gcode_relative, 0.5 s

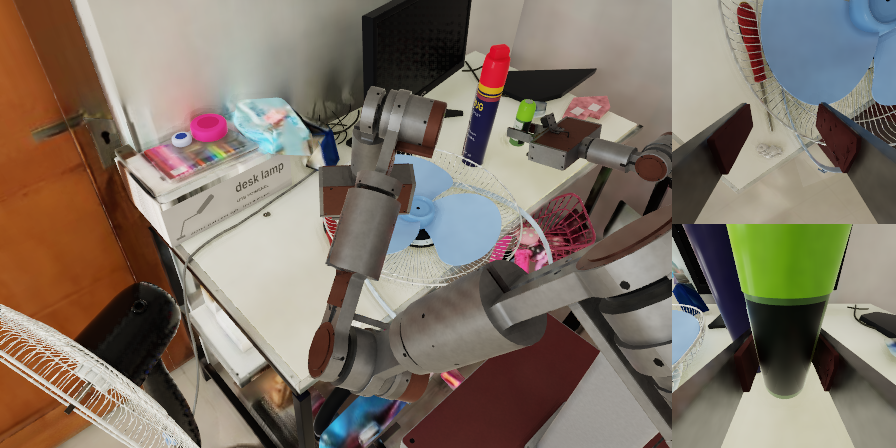R 497 -252 102, 98 3 -21, 3 -100 -1, 35. L 479 260 127, 15 -12 -98, -62 -79 0, 54. Camera 4 729 816, 53 -46 -71, -65 -76 0

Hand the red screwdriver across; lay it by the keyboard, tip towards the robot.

T1 G91 G1 X37.5 Y-18.4 Z-45.6 A-0.3 B0.4 C-5.0 S0.2
T2 G91 G1 X-4.3 Y58.1 Z-23.6 A2.2 B2.2 C6.9 S53.9
